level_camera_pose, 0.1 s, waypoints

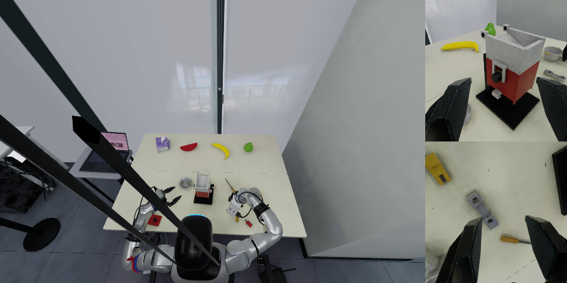R 92 912 348, -24 96 14, -82 -28 51, 41. L -213 813 370, 77 10 63, 63 -1 -78, 60. Camera 1005, -2 74 67, 100 3 0
R523728337476596514418472551041 L447703342577510563563499422060

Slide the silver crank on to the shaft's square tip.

R527735333502595531401497516040 L446704342578512562562499422060
